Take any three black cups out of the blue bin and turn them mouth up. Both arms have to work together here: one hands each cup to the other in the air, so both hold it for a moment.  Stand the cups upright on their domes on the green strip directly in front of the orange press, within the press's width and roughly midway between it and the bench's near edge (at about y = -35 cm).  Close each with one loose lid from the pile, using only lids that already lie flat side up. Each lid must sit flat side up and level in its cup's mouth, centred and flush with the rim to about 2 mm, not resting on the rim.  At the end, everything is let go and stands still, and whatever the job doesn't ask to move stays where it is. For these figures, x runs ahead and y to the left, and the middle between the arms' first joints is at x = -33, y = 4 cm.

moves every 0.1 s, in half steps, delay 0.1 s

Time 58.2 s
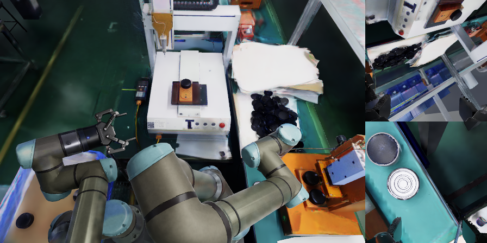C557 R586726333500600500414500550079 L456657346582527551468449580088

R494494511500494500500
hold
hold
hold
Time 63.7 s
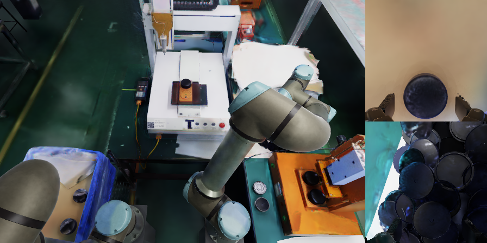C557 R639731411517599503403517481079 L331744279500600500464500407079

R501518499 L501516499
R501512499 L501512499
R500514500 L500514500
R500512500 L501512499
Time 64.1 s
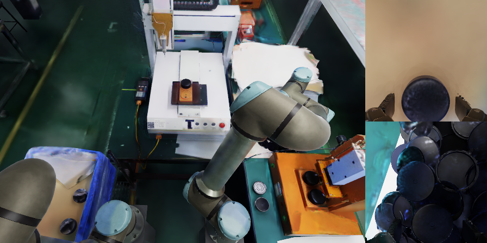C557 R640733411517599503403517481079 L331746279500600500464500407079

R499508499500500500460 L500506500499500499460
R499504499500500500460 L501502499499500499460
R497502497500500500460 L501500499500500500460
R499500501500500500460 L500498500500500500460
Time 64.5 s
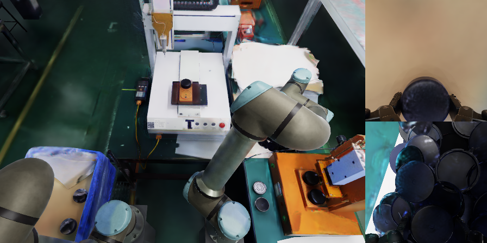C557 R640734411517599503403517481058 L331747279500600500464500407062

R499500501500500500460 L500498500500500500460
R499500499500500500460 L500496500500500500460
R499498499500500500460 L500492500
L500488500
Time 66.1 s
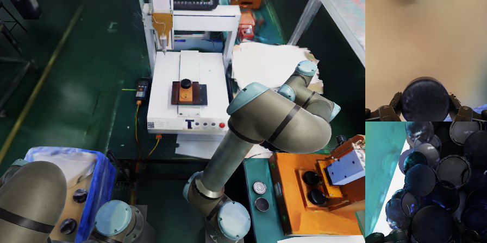C557 R639724410517599503403517481054 L331737279500600500464500407062

hold
L500496514503504500490
L506484552511518503490
L518466611524538508490
L538446669535560513490
L565426712545576518490
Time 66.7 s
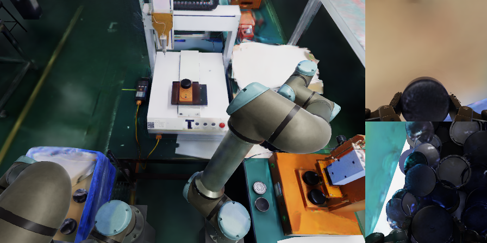C557 R639724410517599503403517481054 L334732295497599512447509416062

L603404740553592521490
L646382750562606524490
L610418661542574515490
L638408647545578518490
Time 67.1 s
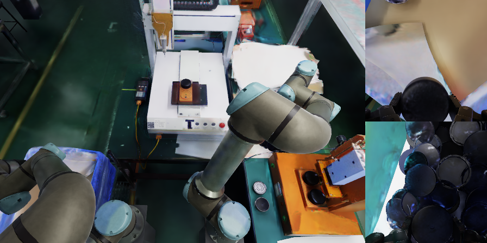C557 R639724410517599503403517481054 L352716332500590543411520458062

L681390642555590519490
L667400628549580519490
L683396593551582518490
L714384567560590520490
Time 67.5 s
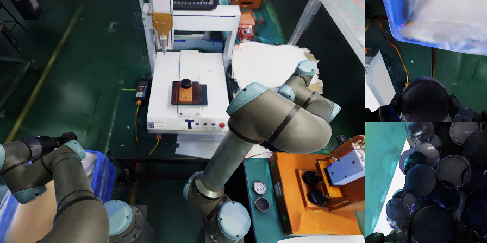C557 R639724410517599503403517481054 L379699355517575563401514510062

L694396555553582518490
L689402515555576514490
L697400483558578514490
L756370454579602516490
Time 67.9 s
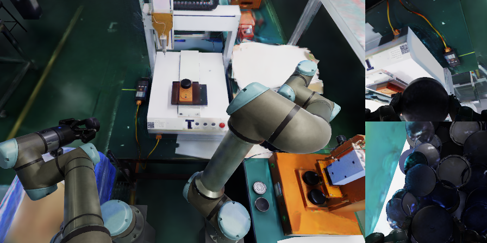C557 R639724410517599503403517481054 L414680363545555571419492558062

L715392427570588513490
L669416416561572508490
L619442422547554505490
L570466446528534501490
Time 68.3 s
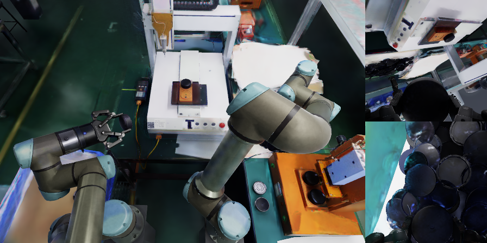C557 R639724411517599503403517481054 L451661351576531556459456580062

L529486475513516499490
L507498493
hold
hold
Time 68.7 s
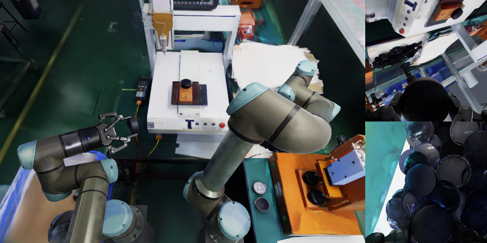C557 R639724411517599503403517481054 L457657346582526550467449580062

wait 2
R495494489499502501490
R483482456500510503490
R461466407500520506490
R438456360503530509490
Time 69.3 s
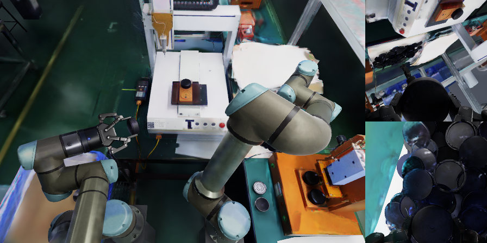C557 R638722406516599502403516485054 L457658346582526550467449580062

R411454330503536511490
R389464310503542511490
R370482304501546513490
R355504309501546513490
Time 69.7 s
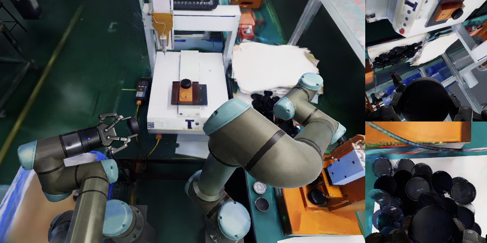C557 R618714371509600500401509511054 L457658346582526550467449580062

R352526326501546513490
R359542350503542511490
R375550379501536510490
R401548412501528507490
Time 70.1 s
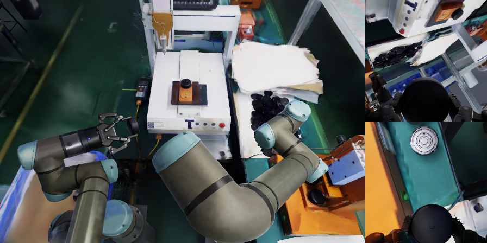C557 R596718346503600500406503535054 L457658346582526550467449580062

R436536448500518506490
R472518477500508503490
R492506494
hold
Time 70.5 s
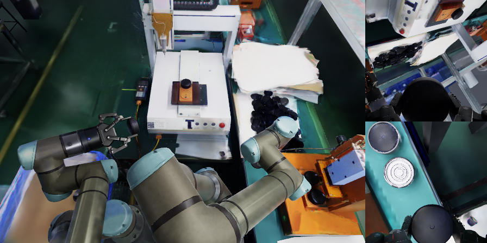C557 R585724337500600500410500544054 L457658346582526550467449580062

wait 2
R506510486500510500490
R521532452500532500490
R536556413500560500490
R536572388500576500490
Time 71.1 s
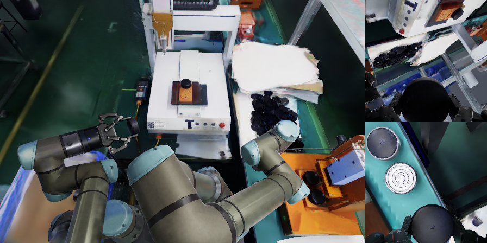C557 R587727332500600500416500554054 L457658346582526550467449580062

R526570392500574500490
R513550424500552500490
R505524465500526500490
R502506493501506499490
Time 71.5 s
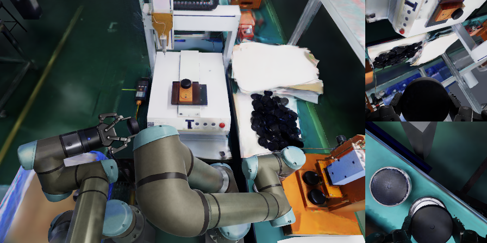C557 R591738315500600500443500582054 L457658346582526550467449580062

hold
hold
hold
hold
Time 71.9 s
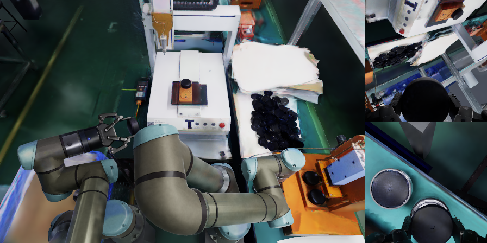C557 R591738315500600500444500583054 L457658346582526550467449580062

R501508499
R501516499
R500524497
R500524500
R500518500
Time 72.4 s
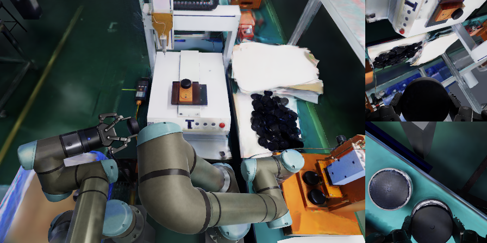C557 R592741314500600500444500583054 L457658346582526550467449580062

R500514500
R499508499
R497508500
R499502501499500501514
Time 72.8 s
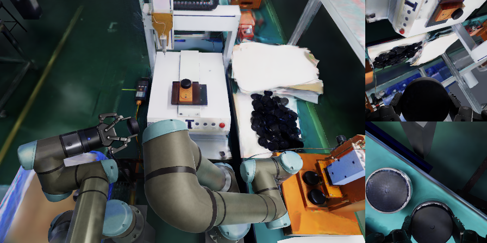C557 R592743314500600500444500583054 L457658346582526550467449580062

R499502501499500501510
R501494501500500500510
R500488500500500500505
R500490500500500500460
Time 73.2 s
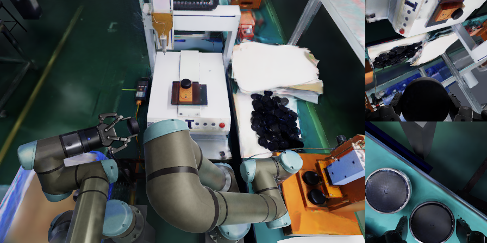C557 R591743314500600500444500583064 L457658346582526550467449580062

R501494501500500500461
R501500501500500500462
R500500500500500500478
R500502500500500500492
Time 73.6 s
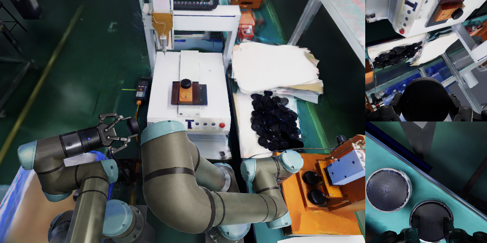C557 R592742314500600500444500583028 L457658346582526550467449580062

hold
R500504500
hold
R500504500
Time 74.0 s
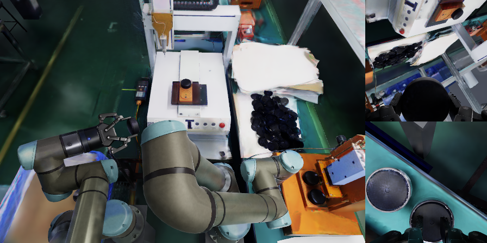C557 R592743314500600500444500583025 L457658346582526550467449580062

R500504500
hold
hold
R499498501500500500540
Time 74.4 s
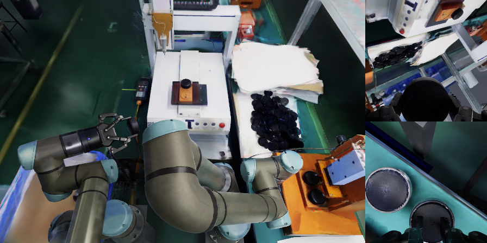C557 R592743314500600500444500583025 L457658346582526550467449580062

R499494501500500500540
R499484501500500500540
R503476500500500500540
R503470500500500500539
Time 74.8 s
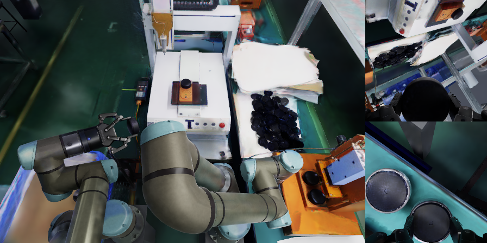C557 R591742315500600500444500583055 L457658346582526550467449580062

R501470499500500500527
R501470499499500499515
R503472500
R503482500
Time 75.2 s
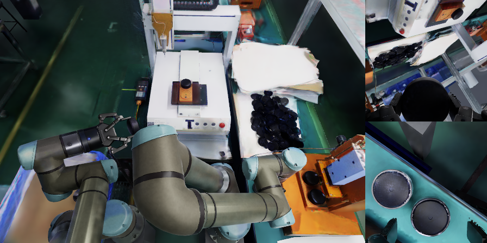C557 R591737314500600500444500583088 L457658346582526550467449580062

R501490501
hold
hold
hold
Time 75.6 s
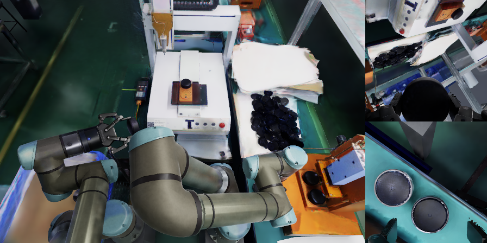C557 R591735315500600500444500583088 L457658346582526550467449580062

hold
R499500501501500501500
R488500511503500506500
R473500523504498513500
R454498539504498521500
R435496548504498530500
R420492555503498538500
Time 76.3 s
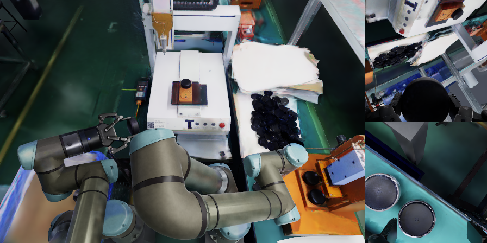C557 R586735319491600502444494582088 L457658346582526550467449580062

R404484559502498542500
R388476560499498548500
R373466558492500552500
R362456552486500558500
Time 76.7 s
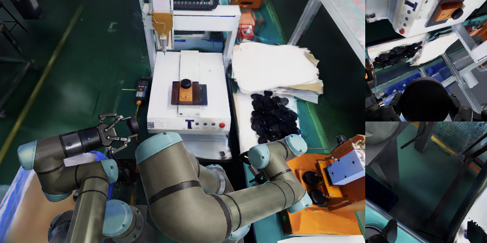C557 R568731329465594502447478582088 L457658346582526550467449580062

R352442545478500560500
R348430538471500559500
R345418529461502557500
R350408522452502554500
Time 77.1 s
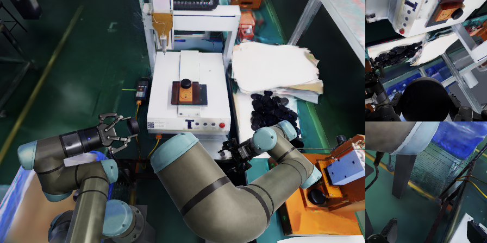C557 R542721337433574489456473586088 L457658346582526550467449580062

R353398517445502553500
R358392514438500548500
R365390513431498541500
R374390513426496535500
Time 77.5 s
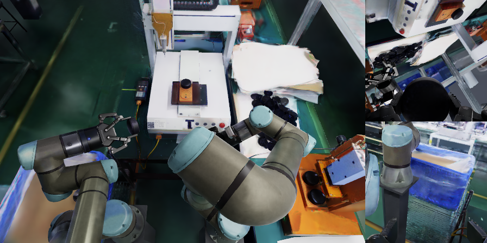C557 R515702340414542470463492593088 L457658346582526550467449580062

R380392513423494527500
R385398516420492521500
R391406519421490513500
R396418519423490507500
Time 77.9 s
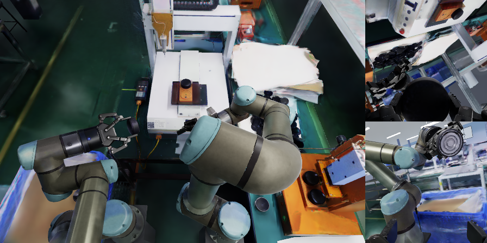C557 R494683343412508454458529586088 L457658346582526550467449580062

R401428521426488501500
R408440519432488499500
R413452519436486494500
R420462515445488492500
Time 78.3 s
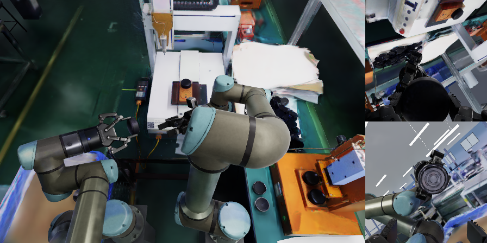C557 R476670346415485449452563562088 L457658346582526550467449580062

R430472514452488491500
R445480512462492492500
R460488508472494494500
R474492505483496497500
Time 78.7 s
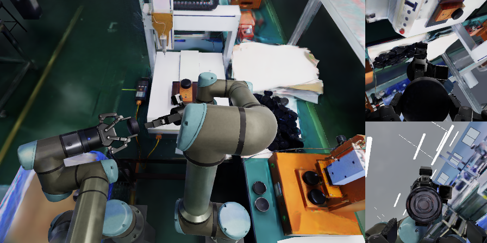C557 R465665349417475449452579538088 L457658346582526550467449580062

R489498503493498498500
R496500501
hold
hold
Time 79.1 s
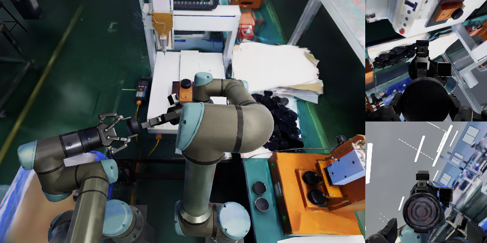C557 R462664349418473450453582533088 L457658346582526550467449580062

hold
R494496497 L506506506
R489492494 L510512510
R486488491 L515518516
R486488491 L517518514
R486488491 L520514515
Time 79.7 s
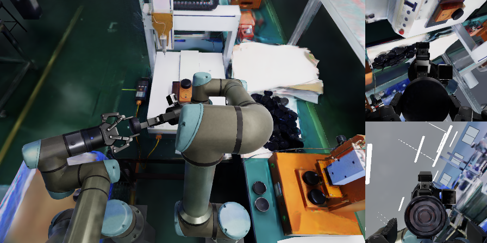C557 R461663348418473450453582533088 L459660347582526550467449580062

R486488491 L518512513
R492492494 L514506509
R496496499 L508506506
R499498499 L506502503
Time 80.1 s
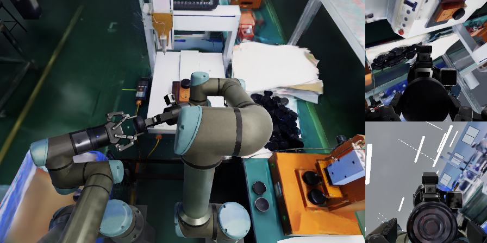C557 R459661347418473450453582533088 L462661349582526550467449580062

L504502501
hold
hold
hold
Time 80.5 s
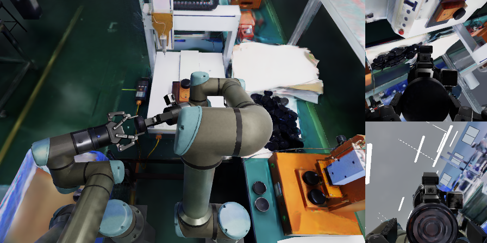C557 R459661347418473450453582533088 L462662350582526550467449580062

R500500500500500500460
R500500500500500500460
R500500500500500500460
R500500500500500500460
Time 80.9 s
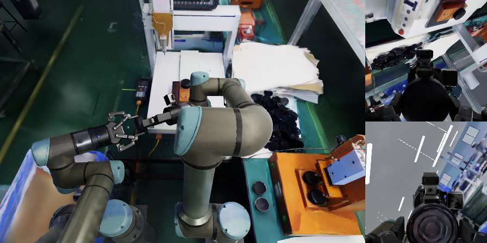C557 R459661347418473450453582533067 L462662350582526550467449580062

R500500500500500500460
R500500500500500500460
R500500500500500500460
hold
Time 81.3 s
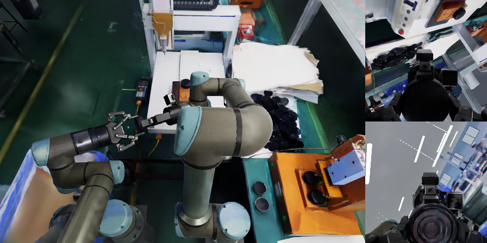C557 R459661347418473450453582533062 L462662350582526550467449580062

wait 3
L500500500500500500526
L500500500500500500526
L497498500500500500526
L496498499500500500520
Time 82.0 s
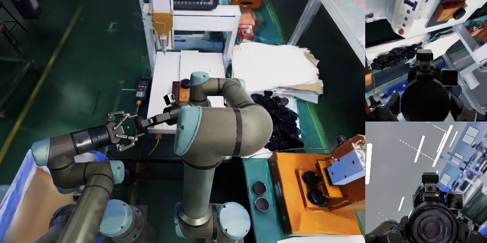C557 R459661347418473450453582533062 L462662350582526550467449580074

R501494501 L489492494501500501507
R506488503 L486484491
R507484504 L480480488
R508482506 L480480488
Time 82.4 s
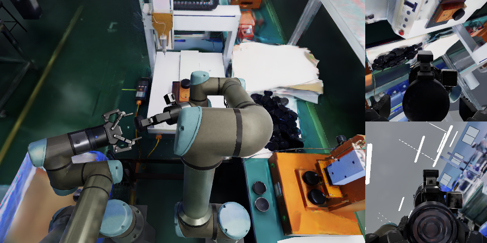C557 R459660347418473450453582533062 L460661349582527550468449580088

R507482504 L478480488
R507482504 L480480488
R506490503 L487486493
R503496503 L494492497
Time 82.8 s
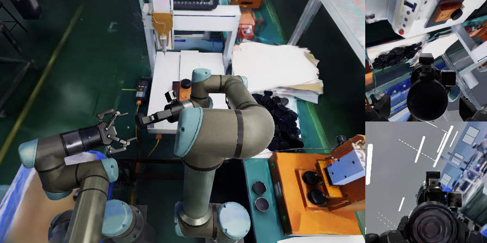C557 R460657348418473450453582533062 L457658346582527550468449580088

hold
hold
hold
hold
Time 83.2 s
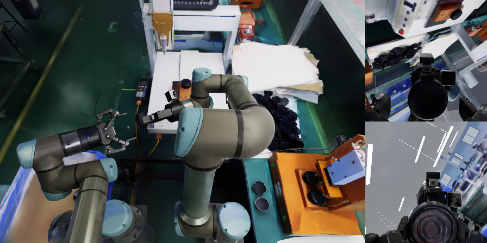C557 R460657348418473450453582533062 L457657346582527550468449580088

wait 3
R503502500
R509506497506500500490
R518514496514502503490
R528522492521504505490
R540530489528504506490
R550538488534504506490
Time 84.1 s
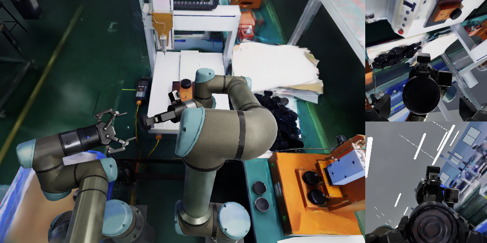C557 R464660347418476449452577541062 L456657346582526550468449579088

R557548487542504507490
R564558486548506507490
R568570484552506505490
R575578486555504503490
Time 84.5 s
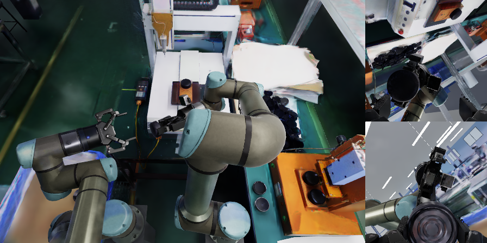C557 R474669345417487446451562561062 L456657346582526550468449579088

R579588487559504498490
R585596490562502496490
R589604492564502491490
R595608495562500487490
